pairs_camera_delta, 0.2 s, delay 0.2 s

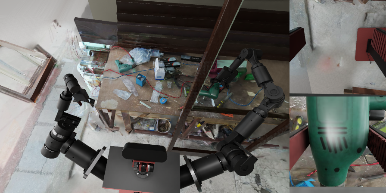R 536 -50 1236, -16 57 81, -92 -38 8, 72. L -443 71 1235, -2 49 87, 99 11 -4, 85. Camera 1255, 2 -49 -87

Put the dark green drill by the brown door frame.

R: position x=-21 y=+49 z=+77 rotation rx=-2.3 ry=-2.3 rz=-1.3 grip=-41 | L: rotation rx=+0.0 ry=-0.1 rz=+0.0
